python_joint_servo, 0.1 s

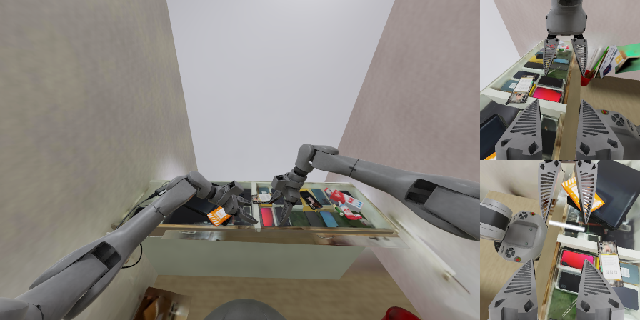R joints 12 -52 -71 -94 4 -27 78, 516 -152 92, -6 31 -95, 98 18 0, 119. L joints 26 35 33 -104 -6 40 -61, 510 -33 95, 14 -73 -67, -98 -18 0, 98. Base. Camera 47 26 662, 87 0 -50, 0 -100 0
right.servo_j([0.211, -0.906, -1.231, -1.639, 0.078, -0.464, 1.368])
right.gripper.move(0.119)
left.servo_j([0.451, 0.611, 0.577, -1.817, -0.097, 0.702, -1.069])
left.gripper.move(0.098)
base.move(0.000, 0.000, 0.000)

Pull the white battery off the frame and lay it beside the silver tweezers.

left.gripper.move(0.100)
base.move(0.010, -0.001, 0.000)
